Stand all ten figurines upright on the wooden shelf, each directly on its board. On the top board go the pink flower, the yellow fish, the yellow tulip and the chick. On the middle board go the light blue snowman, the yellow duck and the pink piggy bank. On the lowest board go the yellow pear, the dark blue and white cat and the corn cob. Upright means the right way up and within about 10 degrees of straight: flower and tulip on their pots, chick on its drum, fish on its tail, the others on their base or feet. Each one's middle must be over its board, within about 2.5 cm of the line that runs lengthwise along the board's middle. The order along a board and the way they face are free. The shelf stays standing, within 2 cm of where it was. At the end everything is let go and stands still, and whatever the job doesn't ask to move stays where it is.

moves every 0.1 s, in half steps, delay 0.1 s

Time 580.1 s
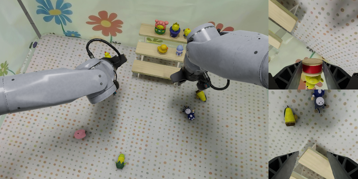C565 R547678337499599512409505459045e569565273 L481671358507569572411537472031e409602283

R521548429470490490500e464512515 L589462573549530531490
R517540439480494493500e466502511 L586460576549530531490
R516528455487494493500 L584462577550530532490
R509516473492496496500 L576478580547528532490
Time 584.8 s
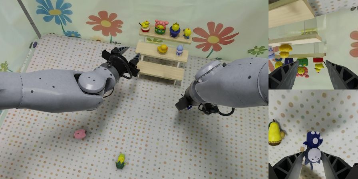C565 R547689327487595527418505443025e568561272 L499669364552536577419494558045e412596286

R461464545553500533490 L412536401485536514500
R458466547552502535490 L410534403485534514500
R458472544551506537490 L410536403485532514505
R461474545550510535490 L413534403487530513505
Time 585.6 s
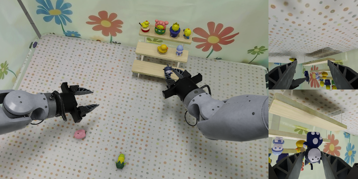C565 R530673349459533585411504455025e579580270 L466683322573559536458497591051e384586259

R472530536515504513490e491588494 L414538397492514506500
R480528520e504556489 L417538398492512506500
R499516516 L427534415494508505500
R500510510 L439526433495506504500
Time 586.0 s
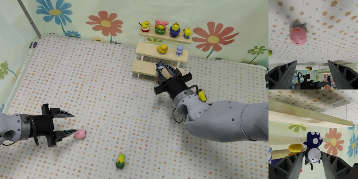C565 R525678356458521588410501457025e576595270 L450689302574563525468500595051e379586246

R498504504 L462518456
Re517512487 L475512474
Re517512487 L489506486
R510500503 L492506493
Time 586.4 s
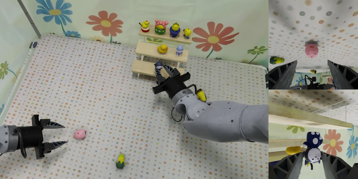C565 R524679356458521588410502457025e577597270 L443692294574564522470501595051e377585240

R506502501 L498504497
R498496501 L498504497
L498504497
L498504497
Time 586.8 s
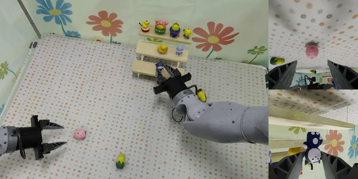C565 R524679356459522588410501457025e578598269 L442692294573564522470501595051e377585240

hold
hold
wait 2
R498504501 L508506501
R498504504 L515512503500502500500
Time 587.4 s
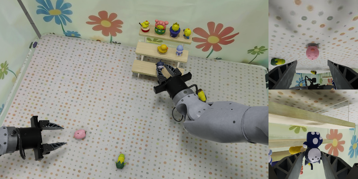C565 R525679357459521589409501458025e578598269 L442693294573564522470502595051e377585241

R496510508 L533528510500502503500
R494512512 L547540515
R493514508e503526490 L550540509
R494512505e507524487 L540538507
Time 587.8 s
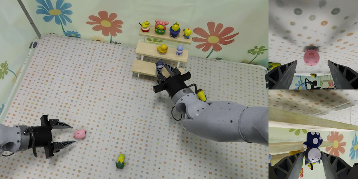C565 R524680358458522588410501457025e577600269 L449698296573565522470501595051e380587250

R504510502 L522524503
R506506501 L513512500
R502502499498500501517 L502504503500500500462
R502502499498500501517 L501500502500502500462
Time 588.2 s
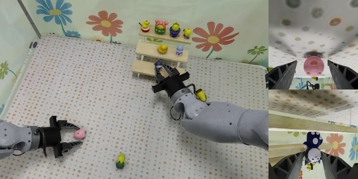C565 R524682359459521589409501458027e578603267 L454702297573565521471502596045e383590257

R500502500500500500513 L500498503500500500475
Re507508492 L500498503502500499482
Re507506492 L501498504503500500482
R506500501 L500500503501500502482
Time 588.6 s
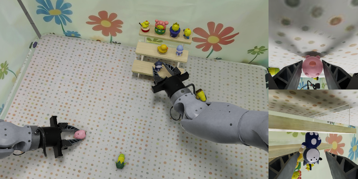C565 R523682359458522588410501457041e578604267 L454702297573565520472501596032e383590257

hold
hold
hold
R500498497 L498494501
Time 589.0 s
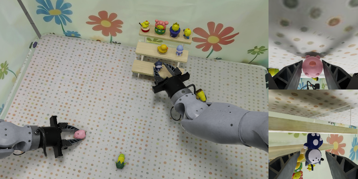C565 R524682359459522589409501458041e579604266 L454702297573566521472501596032e383590257

R502498493 L497488500
R507494487 L492468499500496500490
R511490479 L487450500500492500490
R524484462492500496500 L519440541502474499490
